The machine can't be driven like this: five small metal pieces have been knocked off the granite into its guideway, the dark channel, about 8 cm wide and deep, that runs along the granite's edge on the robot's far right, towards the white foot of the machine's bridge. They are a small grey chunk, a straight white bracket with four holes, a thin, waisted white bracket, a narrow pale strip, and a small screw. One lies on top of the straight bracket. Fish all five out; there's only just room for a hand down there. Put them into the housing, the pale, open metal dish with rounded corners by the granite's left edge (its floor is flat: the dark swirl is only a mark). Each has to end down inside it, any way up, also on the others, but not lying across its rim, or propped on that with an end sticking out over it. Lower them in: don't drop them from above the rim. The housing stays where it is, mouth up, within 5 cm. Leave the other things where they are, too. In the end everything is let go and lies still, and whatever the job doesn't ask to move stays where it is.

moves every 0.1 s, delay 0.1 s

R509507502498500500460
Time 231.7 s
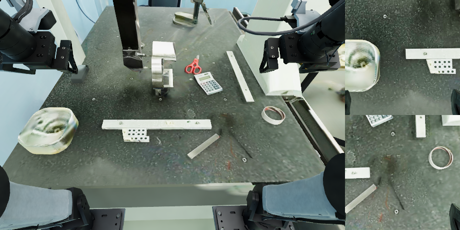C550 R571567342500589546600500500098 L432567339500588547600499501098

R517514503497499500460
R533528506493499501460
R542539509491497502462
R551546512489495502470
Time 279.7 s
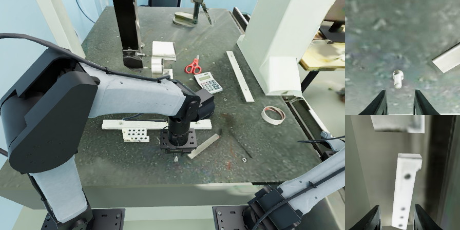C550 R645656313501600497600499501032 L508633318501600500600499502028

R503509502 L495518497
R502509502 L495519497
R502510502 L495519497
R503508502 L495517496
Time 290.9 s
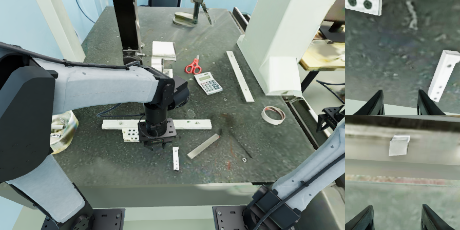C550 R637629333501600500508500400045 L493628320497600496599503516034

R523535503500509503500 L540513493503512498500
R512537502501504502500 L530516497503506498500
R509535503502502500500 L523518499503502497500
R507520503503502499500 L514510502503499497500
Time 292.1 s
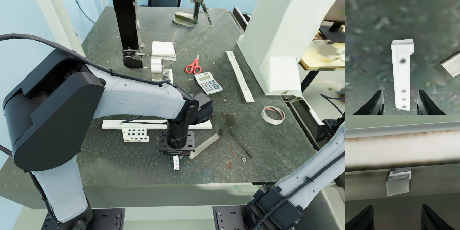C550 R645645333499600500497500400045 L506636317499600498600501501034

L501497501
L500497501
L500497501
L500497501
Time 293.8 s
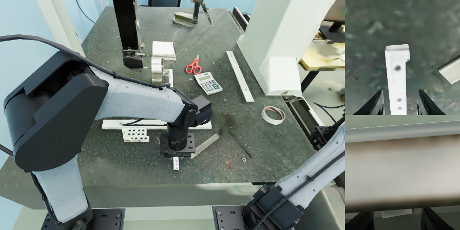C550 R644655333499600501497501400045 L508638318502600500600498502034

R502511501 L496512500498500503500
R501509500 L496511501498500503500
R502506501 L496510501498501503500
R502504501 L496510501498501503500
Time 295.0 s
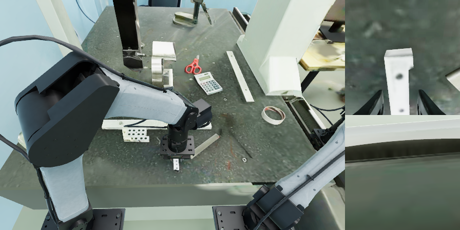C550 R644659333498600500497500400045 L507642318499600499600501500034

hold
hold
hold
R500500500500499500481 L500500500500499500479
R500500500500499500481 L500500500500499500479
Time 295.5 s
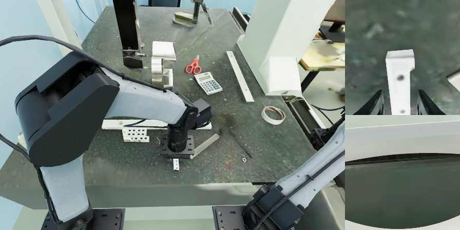C550 R645658333498600500497500400041 L507642318499600499600501501030

R500500500500500500489 L500500500500499500488
R500500500500500500494 L500500500500500500495
R500500500500500500494 L500500500500500500495
R500500500500500500494 L500500500500500500495
R500488500500500500469 L500490500500500500482
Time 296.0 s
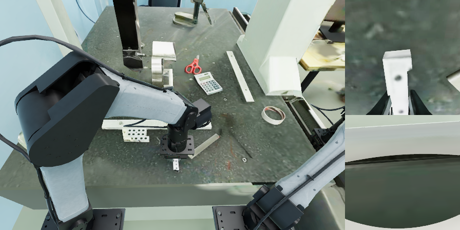C550 R645658333498600500498500400032 L507642318499600499600501501019

R500476500 L500480500
R500455500 L493466501
R499437500 L488454503
R487419498501499499490 L471452504502492498490
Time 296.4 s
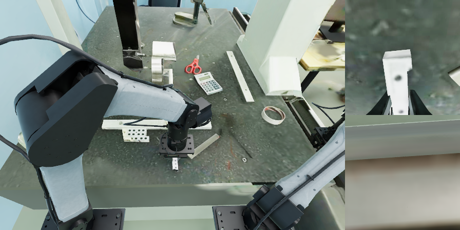C550 R645655333497600499498499400032 L505639318498600497600503501018

R474408496 L458455504502484498490
R448423492500487500490 L441466503501477499490
R428443490499475501490 L430478501499472501490
R410470487498468502490 L426486499498471502490
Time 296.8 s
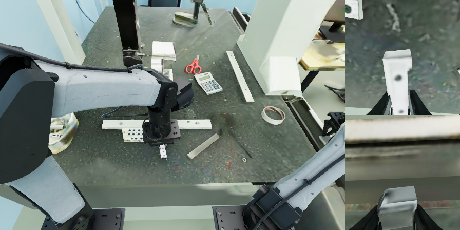C550 R639632333500600502503502400032 L492627322501600500598499519018

R406487485497466502490 L428488500498471501490
R411493486499468501490 L429488501499472500490
R417493490502469498490 L430488502500473500490
R420493493504469497490 L431488501500475500490
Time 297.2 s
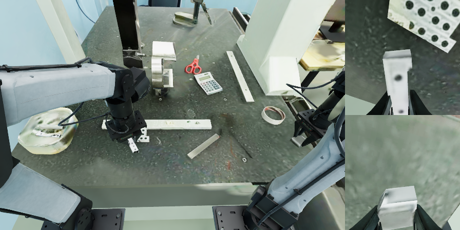C550 R608628328495600497536499407032 L467625325500600499585501552018

R420494492504470498490 L432489501500476500490
R420495491503471498490 L432490501500477500490
R420497490502472499490 L433490502500478500490
R419498488502473499490 L434488504501479500490
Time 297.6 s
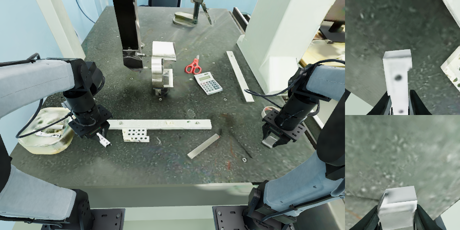C550 R581626326498600498567500426032 L443623326500600498563502578018

R419499485501475500490 L434487508502479500490
R419499483500477500490 L433488510502478500490
R420499482500478500490 L433489510501478500490
R421500482500479500490 L436491510501476500490
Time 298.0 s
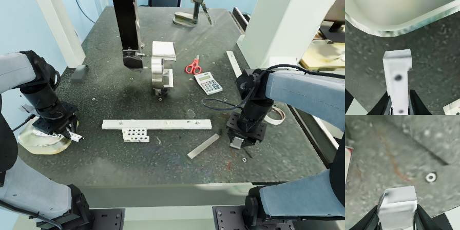C550 R553626324499600499589500455032 L419621328501600498537501593018

R422500482500479500490 L439494510501475500490
R423502487500478500490 L450499508501478500490
R422502492501477501490 L460503506501481500490
R433506495502481502490 L472513505501489500490
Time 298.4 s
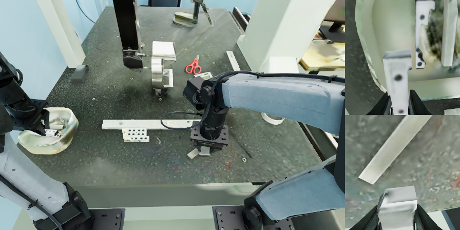C550 R527627318501600496599498486032 L399622331502600498511502599018

R444510496502486502490 L477520507502494501490
R463516497502494502490 L485522508502498502490
R475520499502499502490 L491521508503499502490
R486519501503501502490 L497518505
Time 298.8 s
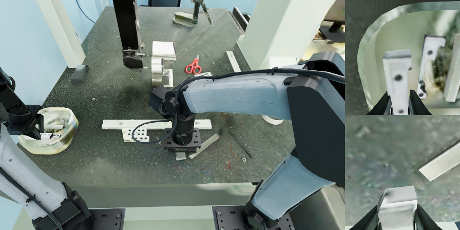C550 R510632317502600496600499503032 L393629331502600497504502600018

R492519500502502502490 L498516504
R498514498 L498510504
R499508497 L498505504
R499503497 L499500504
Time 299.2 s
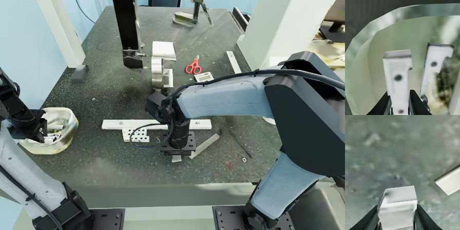C550 R508637318500600498600500503032 L393634332502600498504502600018

R500502497 L499499503
R501502496
R501502495
R502501495
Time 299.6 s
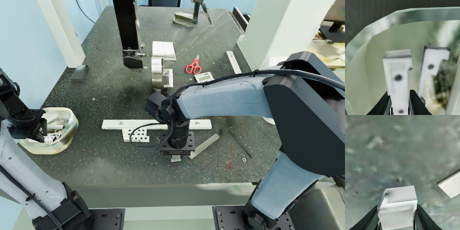C550 R507637318499600498600501502032 L392634332501600499504501600018

R501500497
hold
hold
hold
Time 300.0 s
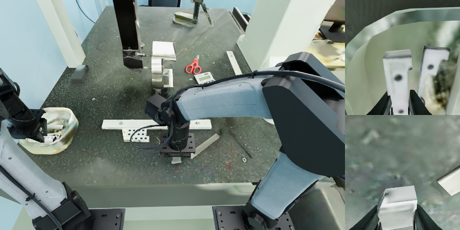C550 R508638317500600498600500502032 L392634332501600499504501600018

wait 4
R500501500 L501502501
R500503500 L501504500
R500505500 L500505500
R499505501 L501507500
R499504501 L501506499
R499504501 L502506499
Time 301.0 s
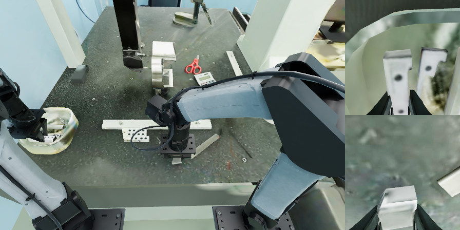C550 R508639317500600498600500502032 L392634333500600500504500600018

R500503500500499499514 L502506498499500499514
R500503500500500499511 L502505498499500499508
R500503500500500499510 L502505498499500499506
R500503501 L502505498
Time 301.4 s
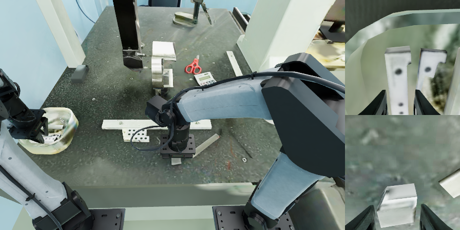C550 R508639317499600498600501502043 L392635333500600500504500600027

R500503501 L502504498
R500502501 L501503499
R501502500
R501494500 L500489500
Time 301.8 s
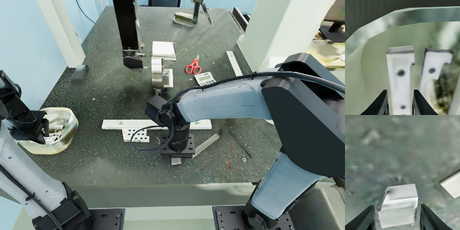C550 R507639317499600498600501502043 L392636333501600500504500600026

R501485501 L500477500
R504475501 L506460499
R507466503 L510445500
R522461505502500500500 L532447497501510501522
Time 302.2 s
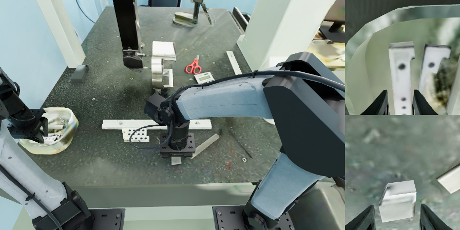C550 R508636317500600498600500502043 L393632332502600498503502600026

R536459507 L553454493501521501522
R552463510503499500500 L574472489500529500513
R559469511504498499500 L582488484498533499500
R563477508503496498500 L582497483498533499500
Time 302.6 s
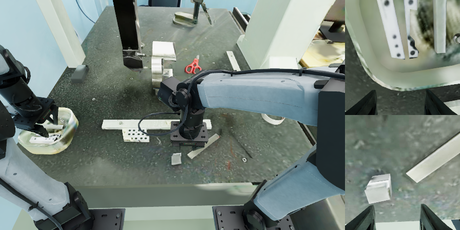C550 R517625321498600502600502498043 L408621332501600500523500597048

R564483506502494497500 L579498486500532500500
R564485506502493497500 L578498488501531501500
R562485506503493498500 L577497489502530501500
R561484506503492498500 L576498490502529500500
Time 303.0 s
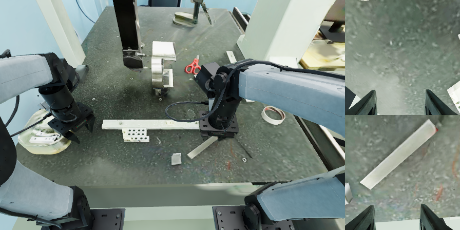C550 R537619325499600506600502495043 L436622327501600497558502581048

R559484506503491499500 L575499490503527500500
R556485507502491499500 L574499491503526500500
R552483508503490500500 L575499492503526499500
R542481510505490501500 L576500493503526499500
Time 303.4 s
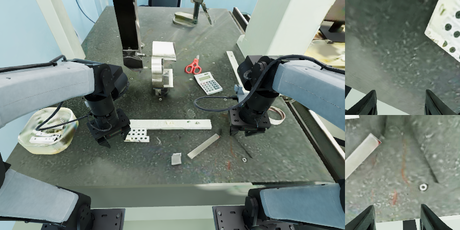C550 R558616328501600508600499494043 L462623323500600496583502555048

R534483510505490501500 L578500496503526499500
R523487508504491502500 L578500499504528498500
R517490507503492502500 L577501500504529497500
R508492505502493503500 L566505500503525497500
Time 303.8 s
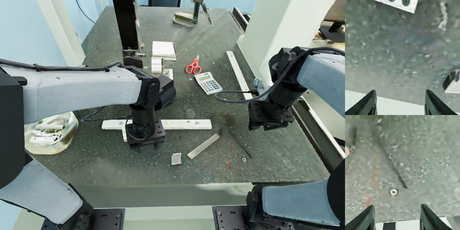C550 R571612330502599512600498497043 L487626318498600496597503524048

R502493504502494503500 L557508500503521498500
R498494503502496503500 L541512501503513498500
R497495503502497503500 L531515503503507497500
R498495503502498502500 L519509504503503497500
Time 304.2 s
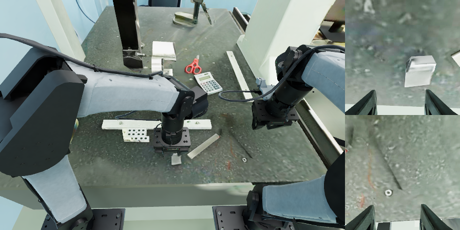C550 R572612330501599512600498501043 L503631317497600496600503505048

R498495503502498502500 L512502505503502497500
R499495502 L508497503502502498500
R499497502 L506496502
L505496501
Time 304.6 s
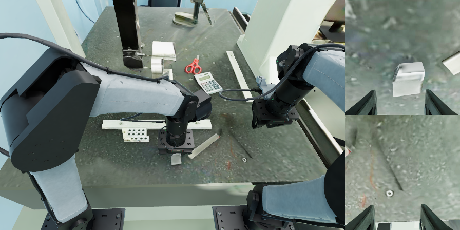C550 R572611331500599513600500502043 L505634318498600498600502503048

L505496501
L505496502
L504496502
L502498501
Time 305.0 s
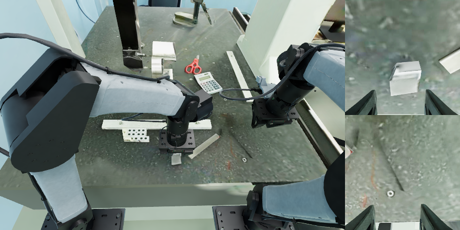C550 R572611331499599513600501503043 L506633318499600498600501503048

hold
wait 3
L499506500
L500510500
L500510500
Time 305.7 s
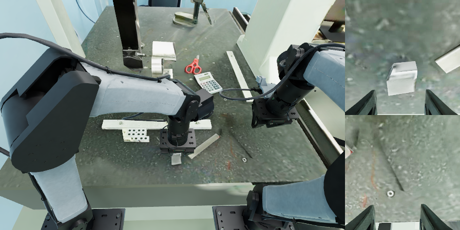C550 R572611331499599513600501503043 L507633318499600498600501502048

L500511500
L499512499
L499513499
L498514499
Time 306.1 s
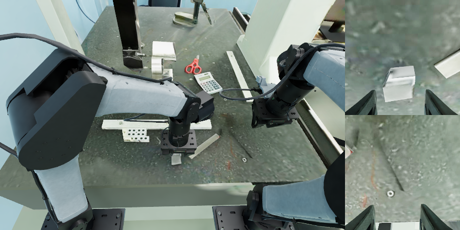C550 R572611331499599513600500503043 L508635318500600499600501502048

L498513499
L498511499
L498510499
L498507499
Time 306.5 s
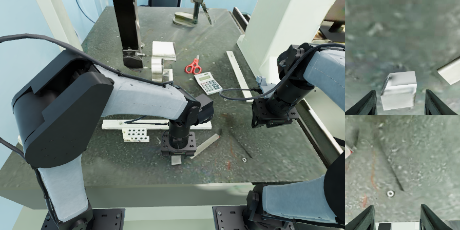C550 R572611331499599513600500503043 L508638318499600498600501502048

L497506498
L497505498
L497505498
L497505498
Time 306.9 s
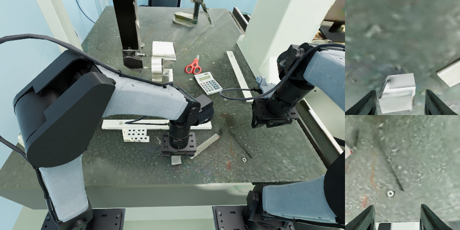C550 R572611331499599513600500503043 L508639318500600499600500502048

L497504498
L498502499
hold
hold
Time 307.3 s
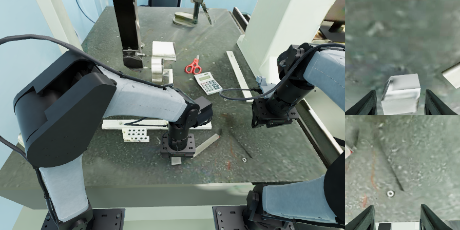C550 R572611331499599513600500503043 L507640318499600498600501502048

hold
L499500500501500500478
L499500500501500500478
L500500500500500500487
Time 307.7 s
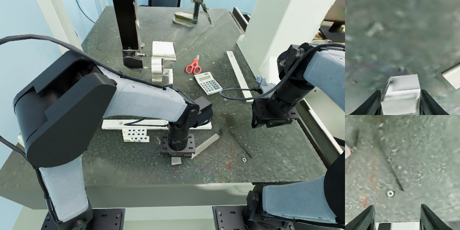C550 R572610331499599513600500503043 L507640318499600498600501502035

L500499500500500500494
L500499500500500500494
L500499500500500500494
L500488500500500500468
L500477500
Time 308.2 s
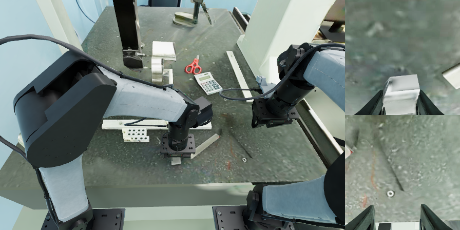C550 R572610331499599513600500503043 L507640318499600499600501501032

L488465504500499500490
L480453509
L460454516502487498490
L444459521502476498490
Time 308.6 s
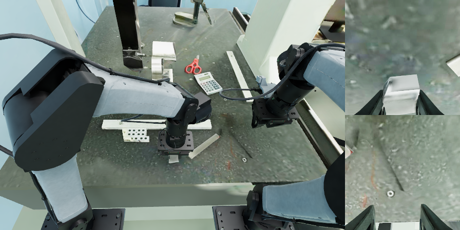C550 R572610331499599513600500503043 L504634318498600498600502503032

L430472522501470499490
L423483518499469501490
L422488517498470501490
L423488518499471500490
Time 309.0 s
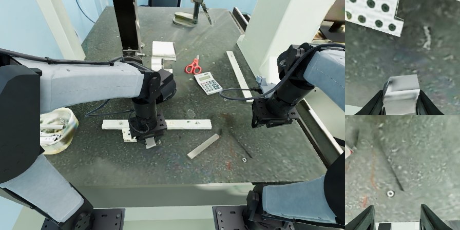C550 R572610331499599513600500503043 L482626327500600499594501533032

L425487519500473500490
L426487519501474500490
L427488519501475500490
L427486521501476499490
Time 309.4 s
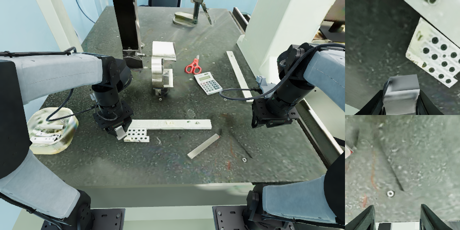C550 R572610331499599513600500503043 L457625333500600497577502563032

L427485525502476499490
L427487526501476500490
L427489524501475500490
L427489523500475500490
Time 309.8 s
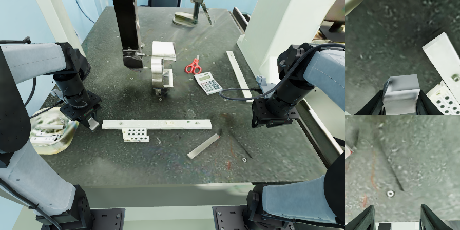C550 R572610331499599513600500503043 L432622341500600499554501584032

L426489523500474500490
L425489523500473499490
L432494519500471499490
L438499515500469499490
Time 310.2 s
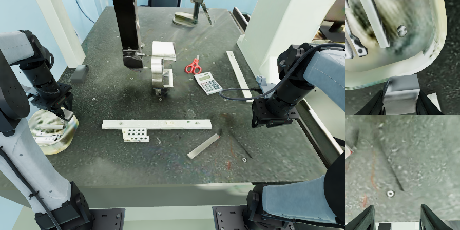C550 R572610331499599513600500503043 L407620350500600500529500596032

L453508510499477499490
L462515508499484498490
L476520504499491499490
L485521503500495499490
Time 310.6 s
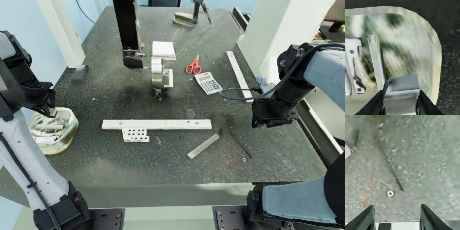C550 R572610331499599513600500503043 L392625354501600498507502600032

L491517503502497500490
L493517503502498500490
L494512501
L494507502
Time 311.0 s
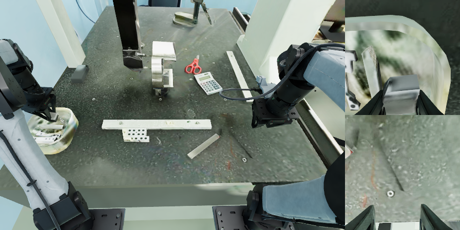C550 R572610331499599513600500503043 L391630355501600498506502600032

L494503501
L495502500
L495502500
L496502499
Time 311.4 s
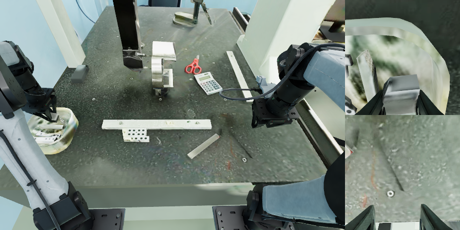C550 R572610331499599513600500503043 L390631355501600499506501600032

L496501499
L498501500
hold
L501499502
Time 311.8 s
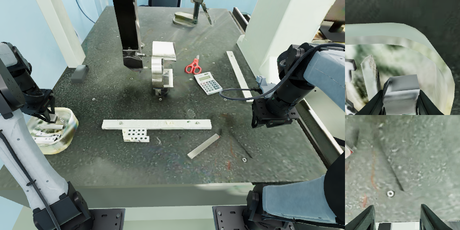C550 R572610331499599513600500503043 L389632355501600498504502600032

L501499502
L500499502
L500499502
hold
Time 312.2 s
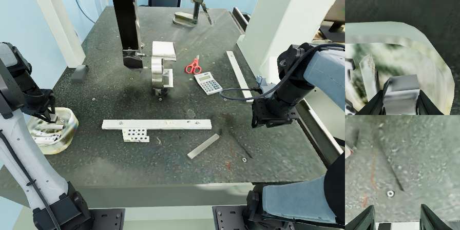C550 R572610331499599513600500503043 L389632355502600499504501600032

hold
L500498501
L500498501
L500500501
L499502501
L499504501
L500505501
L501505500
L501505499
L502505498499500500514
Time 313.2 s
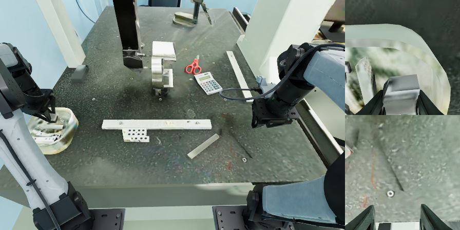C550 R572610331499599513600500503043 L389632356501600500504500600032

L502505498499500500508
L502505497499500500507
L502505496
L503505496
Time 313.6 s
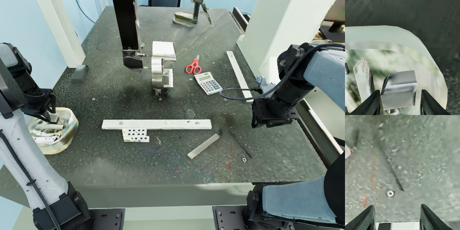C550 R572610331499599513600500503043 L389633356501600500504500600040

L502503497
L501501498
L500490499
L500480499
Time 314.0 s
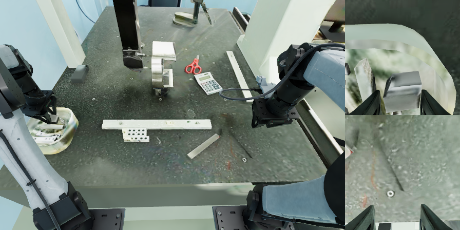C550 R572610331499599513600500503043 L389634355501600499504500600040

L501464498
L501451498
L510439490501500506500
L520431481500500512500
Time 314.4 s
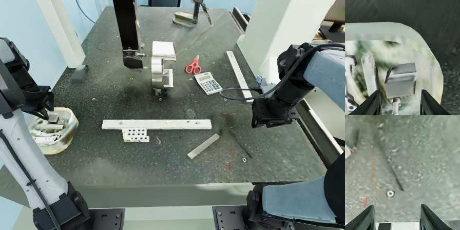C550 R572610331499599513600500503043 L389627356501600499503501600040

L528431473500500517500
L532438470500500519500
L526456472499499517500
L516469475498498515500
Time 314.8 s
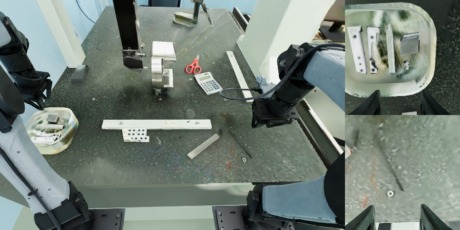C550 R572610331499599513600500503043 L398609350487599502505499600040

L506482484498497510500
L501489489498498507500
L498491493499498504500
L499491494500499503500
